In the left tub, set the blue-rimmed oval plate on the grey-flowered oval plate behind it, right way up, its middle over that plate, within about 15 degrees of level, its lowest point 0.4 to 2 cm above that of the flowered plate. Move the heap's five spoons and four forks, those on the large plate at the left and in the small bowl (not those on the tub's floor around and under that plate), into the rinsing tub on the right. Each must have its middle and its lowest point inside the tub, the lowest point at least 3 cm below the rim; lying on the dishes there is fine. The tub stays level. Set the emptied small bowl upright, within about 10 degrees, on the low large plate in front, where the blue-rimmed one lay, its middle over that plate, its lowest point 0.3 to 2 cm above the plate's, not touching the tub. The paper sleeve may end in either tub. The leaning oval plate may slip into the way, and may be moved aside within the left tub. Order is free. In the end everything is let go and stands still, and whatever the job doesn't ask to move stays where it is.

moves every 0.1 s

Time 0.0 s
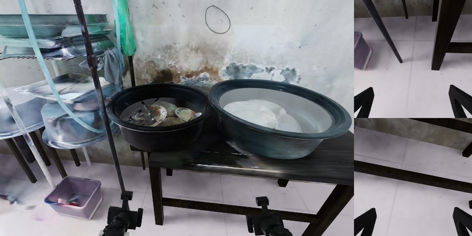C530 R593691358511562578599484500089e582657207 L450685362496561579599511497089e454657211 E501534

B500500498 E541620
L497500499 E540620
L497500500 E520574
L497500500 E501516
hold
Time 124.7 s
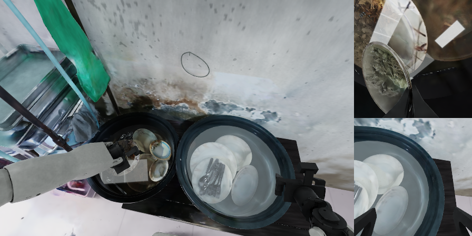C555 R601658300520562576598483487089e625620156 L430718330486598511562518423004e377602260 E508555

L559495495507473492497e516522500
L563499489506471491497e519530493
L566506478505471491497e522535489
L565512470503472491497e525536487
L555521473502478492497e525533490
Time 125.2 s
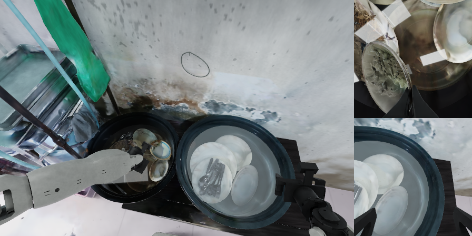C555 R601658300520562576598483487089e625620156 L454718328490598518590517460004e385612259 E508555

L542528480501486494497
L520531493501494498497
L507534497
L495529501
L490523502
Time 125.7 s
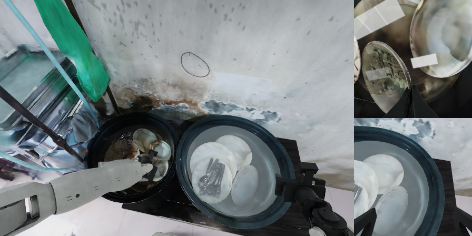C555 R601658300520562576598483487089e625620156 L459732325492598518594514468004e393621257 E508555

L487516502
L486511502e498495504
L489507502e497494505
L492504504
L492501506
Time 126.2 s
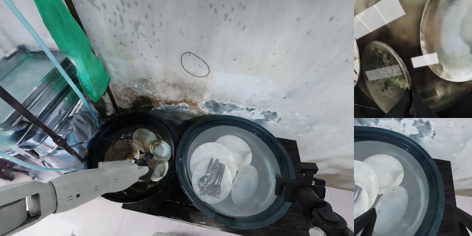C555 R601658300520562576598483487089e625620156 L454738325492598518593514467004e393620258 E508555

L494501503
L498500501
hold
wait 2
L501503500
L501506500
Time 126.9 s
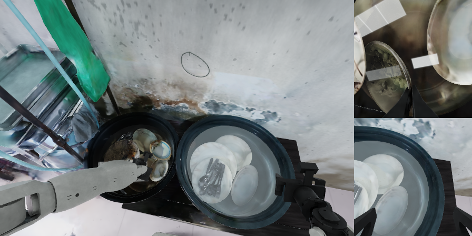C555 R601658300520562576598483487089e625620156 L453739326492598518594514468004e392620258 E508555

L500507500
L503507499
L500500500
L500500500
hold
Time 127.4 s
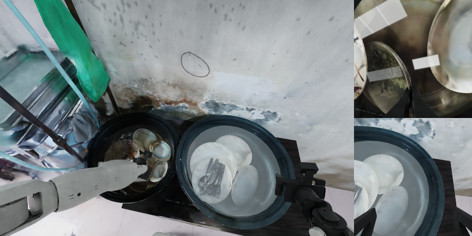C555 R601658300520562576598483487089e625620156 L453739327491598519594515468004e393620259 E508555

L501501498
L500502497500500500517
L501502497500500500517
L500501498500500500513
hold
hold
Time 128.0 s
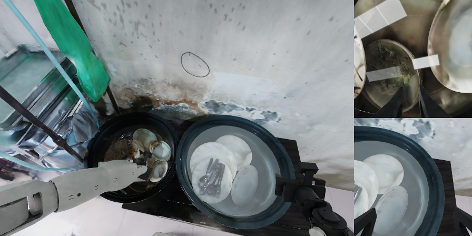C555 R601658300520562576598483487089e625620156 L453740327492598519594514468019e393620259 E508555

hold
hold
hold
hold
L502502500
L504506499
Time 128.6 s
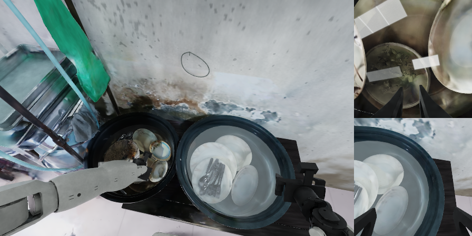C555 R601658300520562576598483487089e625620156 L452740327491598520594515468019e393620259 E508555

L507502496499501498500
L512497493498501497500
L508482494499501496500
L504469495499501496500
L493463498499501497500
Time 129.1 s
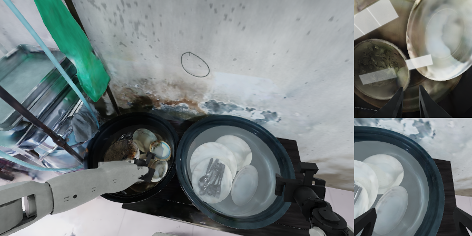C555 R601658300520562576598483487089e625620156 L458734323499598518594507466019e390618258 E508555

L485463504499501498500
L478466508499501497500
L475468510499501496500
L473473510
L473477510500501498500
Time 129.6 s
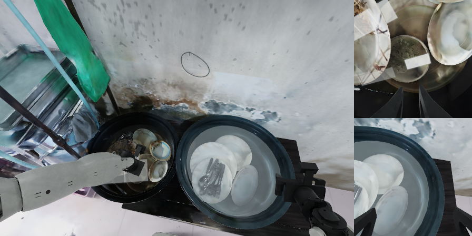C555 R601658300520562576598483487089e625620156 L448720327504599516593502464019e379607257 E508555

L480482507e485476503
L482484506500500499500e488479504
L487486508500500499500
L492489507
L496495502
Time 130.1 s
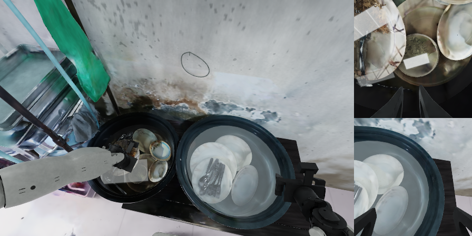C555 R601658300520562576598483487089e625620156 L442715328506599516593500463019e375600257 E508555

L499497501
L500498501
L501498501
L500498501
L500498501
L500498501
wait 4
L493502501499501499500
L487504503499502499500
L471509507499504500500
L461514508498505499500
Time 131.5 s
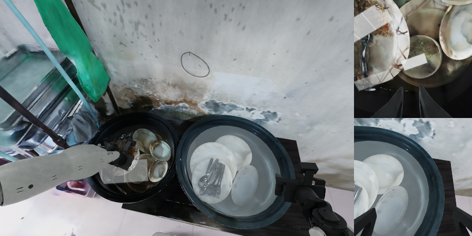C555 R601658300520562576598483487089e625620156 L437716331511598514591495459019e374598258 E508555

L451518510497506499500
L446518512497506499500
L452519514498506499500
L460520513498506498500
L473524510499503499500
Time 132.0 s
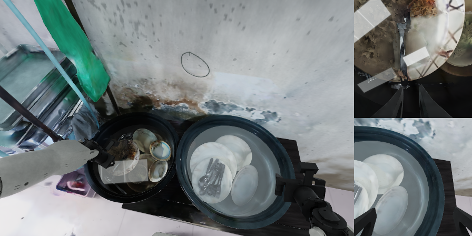C555 R601658300520562576598483487089e625620156 L412726335515599507586490450019e374597260 E508555

L487527508
L501524504
L505522500
L504516499
L502512498
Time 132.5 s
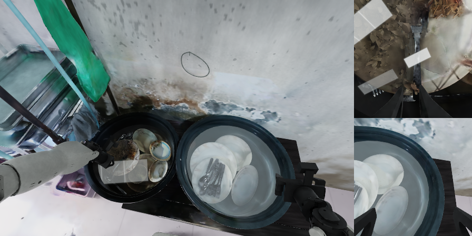C555 R601658300520562576598483487089e625620156 L410735338516598507586490450019e379602263 E508555

L503507497
L502504497
L503503497
L503502497
L503502497
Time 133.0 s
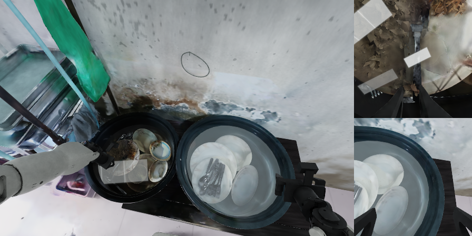C555 R601658300520562576598483487089e625620156 L410736338516598507586490450019e380603263 E508555

L502501498
hold
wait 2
L502502501500500501506
L504505501501500503506
L508510501502500504500
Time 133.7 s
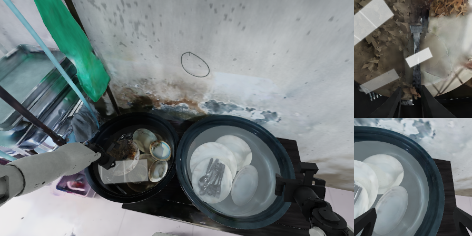C555 R601658300520562576598483487089e625620156 L411738338513599508586493449024e381605263 E508555

L510514500502499504500
L509515499
L506514499
L502509502
L500506502
